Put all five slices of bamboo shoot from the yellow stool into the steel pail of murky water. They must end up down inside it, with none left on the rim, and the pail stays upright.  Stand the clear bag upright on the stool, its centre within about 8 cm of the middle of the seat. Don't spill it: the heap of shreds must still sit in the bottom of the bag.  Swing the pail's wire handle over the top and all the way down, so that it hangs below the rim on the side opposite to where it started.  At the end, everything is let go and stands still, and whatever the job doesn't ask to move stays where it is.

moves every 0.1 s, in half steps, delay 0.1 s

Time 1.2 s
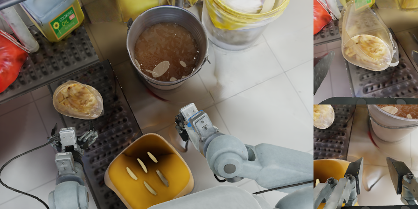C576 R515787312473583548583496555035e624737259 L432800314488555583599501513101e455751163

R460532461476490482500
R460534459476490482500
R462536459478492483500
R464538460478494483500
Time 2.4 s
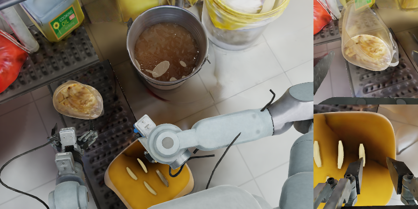C576 R497805290494599509575499566035e591728303 L432800314488555583599501513101e455751163

R491512489495498496500e472462537
R494510498497498495500
R493510494497498497500
R494510492497498497500e475470526
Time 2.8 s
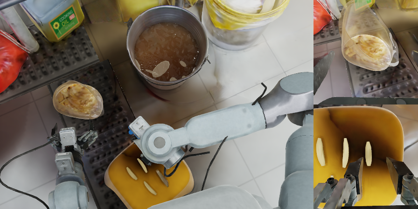C576 R496807287496600505574500567035e586724308 L432800314488555583599501513101e455751163

R492510491495498496500e469460533
R496506501
R499504502
Re493488508
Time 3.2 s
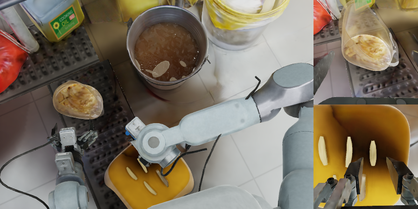C576 R495809286498600502573500568035e582720312 L432800314488555583599501513101e455751163

Re493488508
hold
hold
hold
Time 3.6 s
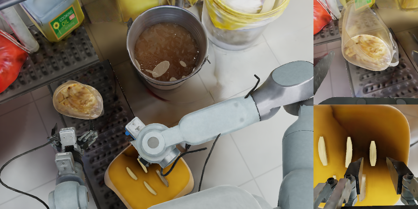C576 R495809286498600503573500568035e581718313 L432800314488555583599501513101e455751163

R498506499
R498512499
R500514500e484470518
R501514498e478462525
R500512508502502499500
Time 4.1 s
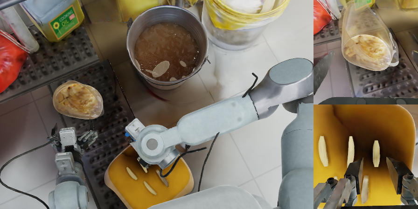C576 R494811285497600501574501568035e580717314 L432800314488555583599501513101e455751163

R501512504
R500510500e486480511
R501510498e485474514
R501508504
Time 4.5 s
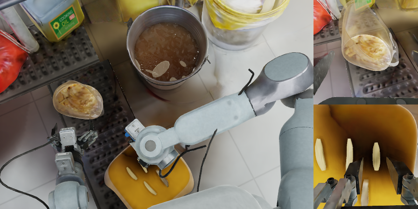C576 R494813285498600502574500567035e577713316 L432800314488555583599501513101e455751163

R501508502
R499508502
R500508500e491484508
R502510499e489482509
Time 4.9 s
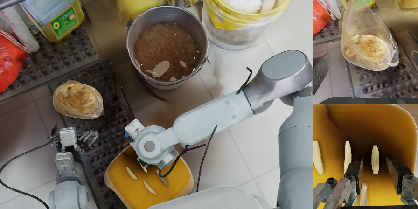C576 R494814286498600503574500567034e576712317 L432800314488555583599501513101e455751163

R500500500
hold
R502498501
hold
